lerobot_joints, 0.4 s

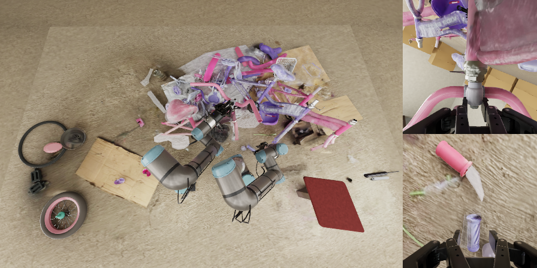R joints 21 -113 149 -120 -80 241, 251 -374 66, 13 15 -98, -77 64 0, 54. L joints 45 -82 128 -225 -93 -26, 511 -105 411, 68 -73 -1, 66 61 -44, 27. Camera 94 113 1248, 25 -3 -97, -3 -100 2
{"right_j1.pos": 21.2, "right_j2.pos": -113.5, "right_j3.pos": 148.5, "right_j4.pos": -119.5, "right_j5.pos": -79.7, "right_j6.pos": 241.1, "right_grip.pos": 61, "left_j1.pos": 45.4, "left_j2.pos": -82.4, "left_j3.pos": 127.8, "left_j4.pos": -225.0, "left_j5.pos": -92.7, "left_j6.pos": -26.1, "left_grip.pos": 30}

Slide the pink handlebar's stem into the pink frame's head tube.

{"right_j1.pos": 21.2, "right_j2.pos": -113.5, "right_j3.pos": 148.5, "right_j4.pos": -119.5, "right_j5.pos": -79.7, "right_j6.pos": 241.1, "right_grip.pos": 62, "left_j1.pos": 45.0, "left_j2.pos": -81.9, "left_j3.pos": 128.2, "left_j4.pos": -226.0, "left_j5.pos": -92.3, "left_j6.pos": -26.1, "left_grip.pos": 0}
